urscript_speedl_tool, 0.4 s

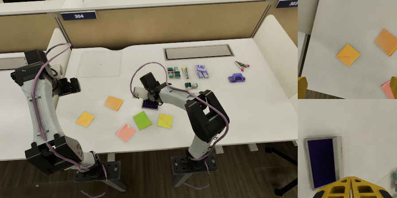R -8 778 519, -16 84 52, 15 -50 85, 0. L -374 587 417, -13 91 39, 95 1 31, 94. Camera 870, -2 84 54, 100 2 0

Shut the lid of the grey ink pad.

speedl(in_tool([0.000, -0.011, 0.043, 0.06, 0.05, -0.01]), a=5) # right
rq_move(255) # right
speedl(in_tool([0.000, 0.000, 0.000, 0.00, 0.00, 0.00]), a=5) # left
rq_move(1) # left
